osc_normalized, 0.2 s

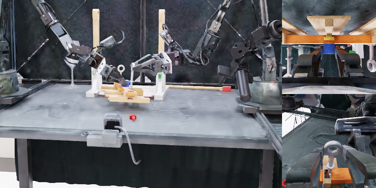R -53 -30 149, -31 95 -9, 94 32 10, 26. L 27 23 84, 30 -81 -51, 94 34 1, 24. Camera -1398 -212 321, 97 12 -19, 12 -99 1

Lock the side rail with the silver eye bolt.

[-0.002, 0.002, 0.000, 0.000, 0.000, 0.000, 1.00, 0.000, 0.000, 0.000, 0.000, 0.000, 0.000, 1.00]
